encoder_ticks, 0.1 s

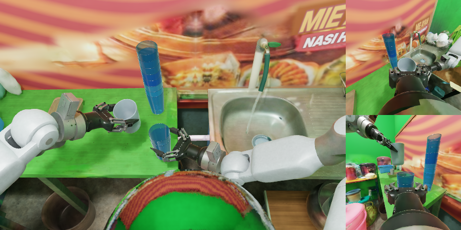R joints -162 -60 77 103 73 34 18, 471 117 116, 47 87 -15, 88 -48 0, 91. L joints 13 1 25 -123 -84 36 12, 478 193 258, 59 -57 -58, -70 -72 0, 72. Camera -7 -1 936, 57 7 -82, 3 -100 -6
207,1363,2920,3223,2884,2431,2251,91,2196,2062,2331,651,1096,2452,2183,72

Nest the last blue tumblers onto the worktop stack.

202,1358,2918,3219,2881,2429,2255,55,2197,2076,2331,661,1095,2446,2189,55
